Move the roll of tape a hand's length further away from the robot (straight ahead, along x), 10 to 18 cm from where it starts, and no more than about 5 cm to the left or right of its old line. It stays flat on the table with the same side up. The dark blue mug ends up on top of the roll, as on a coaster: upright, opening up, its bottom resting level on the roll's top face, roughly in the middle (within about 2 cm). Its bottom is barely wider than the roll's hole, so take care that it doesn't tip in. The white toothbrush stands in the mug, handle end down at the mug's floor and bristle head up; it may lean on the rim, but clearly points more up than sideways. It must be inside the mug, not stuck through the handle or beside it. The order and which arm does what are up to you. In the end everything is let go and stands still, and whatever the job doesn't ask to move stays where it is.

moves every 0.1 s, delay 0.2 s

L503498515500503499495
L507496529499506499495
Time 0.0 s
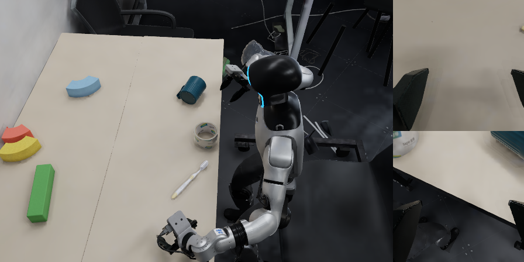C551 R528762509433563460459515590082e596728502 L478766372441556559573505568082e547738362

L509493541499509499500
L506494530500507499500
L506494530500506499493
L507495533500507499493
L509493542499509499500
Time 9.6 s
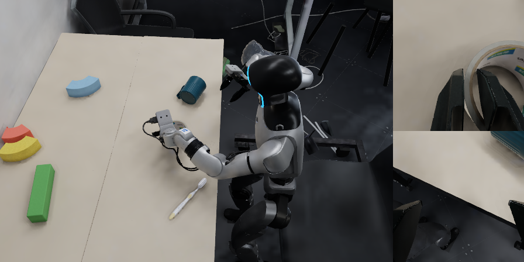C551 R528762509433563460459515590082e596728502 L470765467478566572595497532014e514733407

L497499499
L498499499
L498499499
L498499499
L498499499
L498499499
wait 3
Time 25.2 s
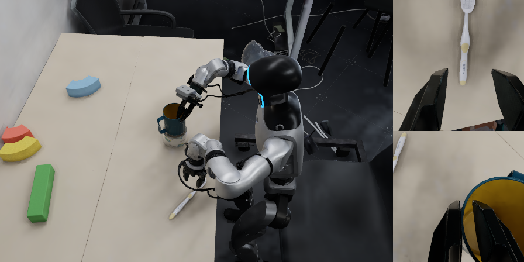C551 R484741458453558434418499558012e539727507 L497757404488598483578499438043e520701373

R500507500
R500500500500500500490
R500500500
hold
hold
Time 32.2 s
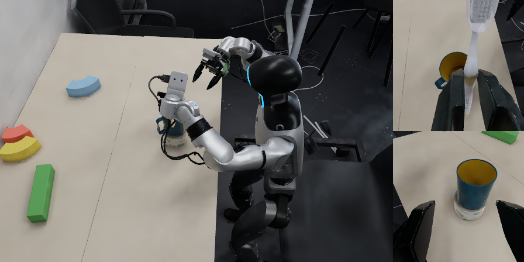C551 R502723484444537425420502560057e566726514 L486705454506559580598511484013e514693389

L496494524511497497490
L497493521509498498490
L498493518508498499490
L498494515507498500490
L500495511506499500490
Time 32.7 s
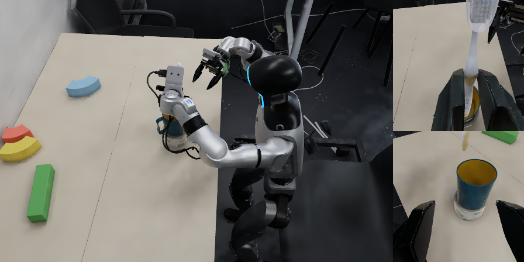C551 R502723484444537425420502560057e566726514 L484705466504547588599507491013e511697395

L500494510505500500490
L501494510504500500490
L501495510504500500490
L500495509505500499490
L500495508504500499490
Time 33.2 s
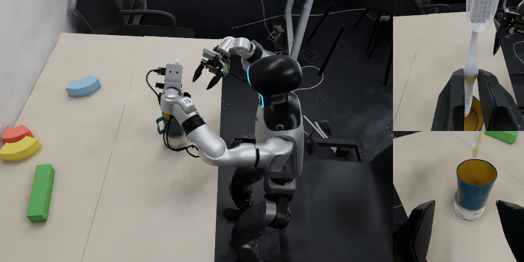C551 R502723484444537425420502560057e566726514 L483705470503541591600507494013e510699398

L501494505
L502494503
L503494502
L503494502
L503495502
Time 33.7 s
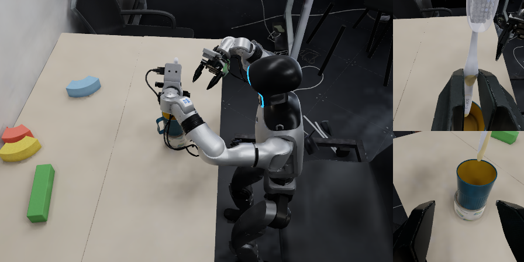C551 R502723484444537425420502560057e566726514 L482705472502539592600505495013e510700399

L503495501
L503496501
L502496501
L500497500
hold
hold
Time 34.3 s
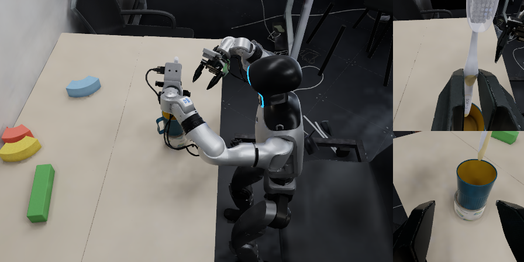C551 R502723484444537425420502560057e566726514 L483704473503538592600505495013e510700399

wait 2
L500514500
L500528499
L500539499
L501540500
L501538501
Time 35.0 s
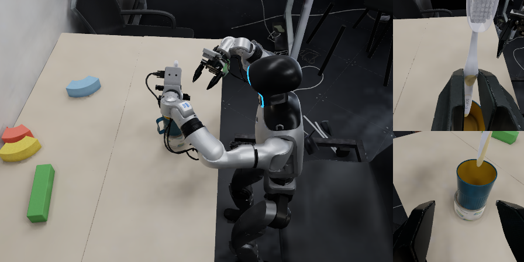C551 R502723484444537425420502560057e566726514 L482710472503537593600504495013e509703397

L500534500
L500526500
L500521500
L500519500
L500518500
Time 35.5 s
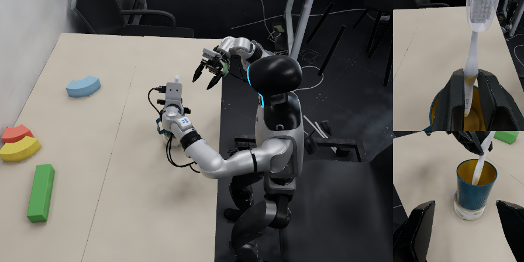C551 R502723484444537425420502560057e566726514 L483724472503537593600504495013e509712395

L501515501
L502513501
L502512501
L502512501
L501510501
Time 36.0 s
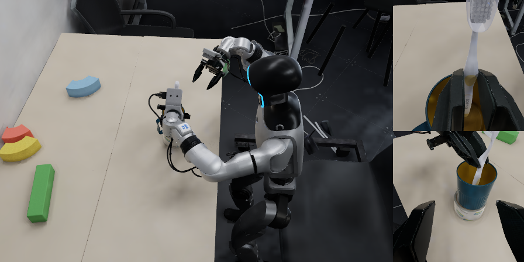C551 R502723484444537425420502560057e566726514 L482730472503537593600505495013e509716394

L501509501
L501509500
L501508500
L501505500
L501504500
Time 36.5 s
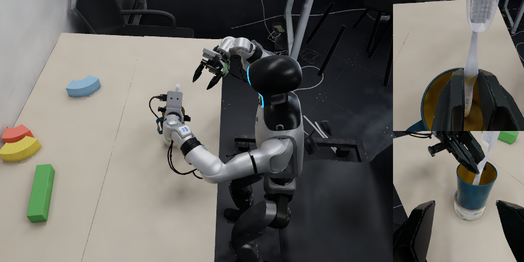C551 R502723484444537425420502560057e566726514 L482733472503537593600505495013e510717394

L501503500
L501503500
L501503500
L501503501
L501502501
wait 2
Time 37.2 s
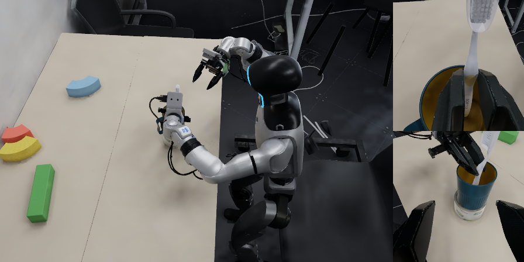C551 R502723484444537425420502560057e566726514 L483734472503538593600505495013e510718394

hold
L500500500500500500528
L500500500500500500528
L500500500500500500521
hold
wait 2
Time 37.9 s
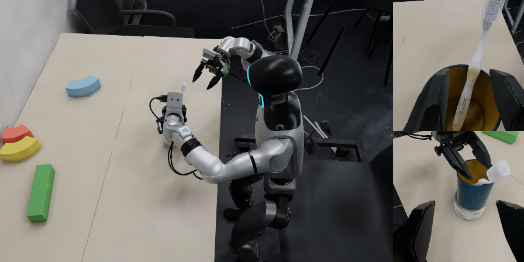C551 R502723484444537425420502560057e566726514 L483734472503538593600505495039e510718394

hold
L500496490500500500508
L500491480500500500508
L501487470500501500512
L502483467501501499508
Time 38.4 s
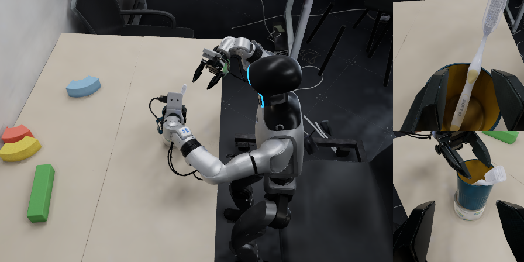C551 R502723484444537425420502560057e566726514 L482734470502538592600506495044e510718392

L503486464502501499508
L503489465502501499505
L503492472
L503493477
L502495480
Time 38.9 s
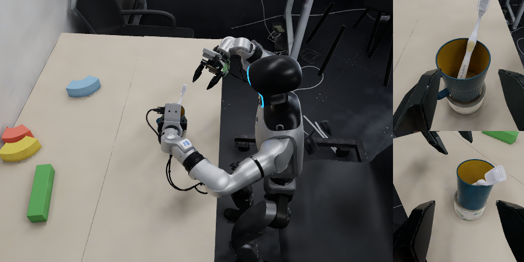C551 R502723484444537425420502560057e566726514 L481729454501539592600507496057e514715381

L501496481
L501496485
L500496488
L500496491
L500496491
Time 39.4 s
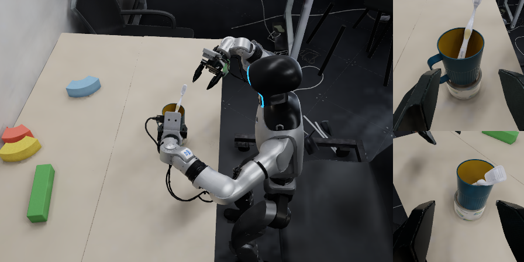C551 R502723484444537425420502560057e566726514 L482729445502539592600507495057e517715375

L499497490
L499497490
L499497491
L499497493
L498497496
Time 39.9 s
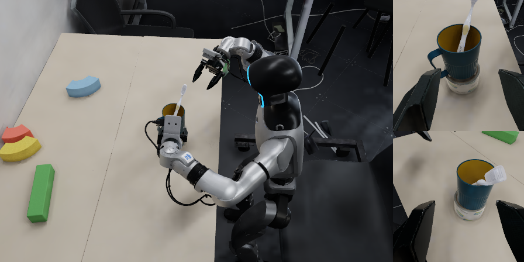C551 R502723484444537425420502560057e566726514 L482729442502538592600507495057e518714373

L498497498
L498497498
L499497498
L499497499
L499498499
L499499499
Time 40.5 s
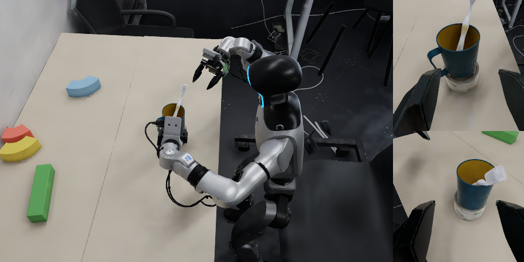C551 R502723484444537425420502560057e566726514 L482728441503538593600507494057e518714373

hold
hold
hold
hold
hold
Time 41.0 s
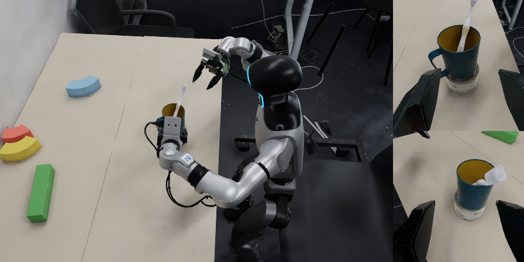C551 R502723484444537425420502560057e566726514 L482728440503537593600506495057e518714373

hold
hold
hold
hold
hold
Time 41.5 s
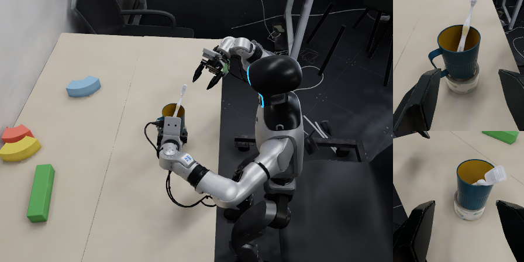C551 R502723484444537425420502560057e566726514 L482728440503537593600506495057e518714373

hold
hold
hold
hold
hold
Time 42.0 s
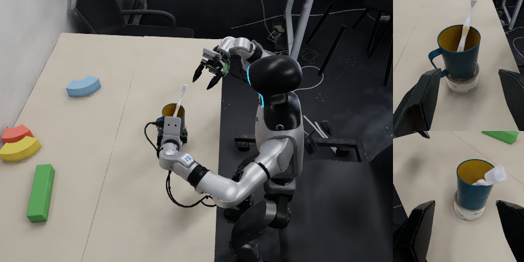C551 R502723484444537425420502560057e566726514 L482728440503537593600506495057e518714373

done
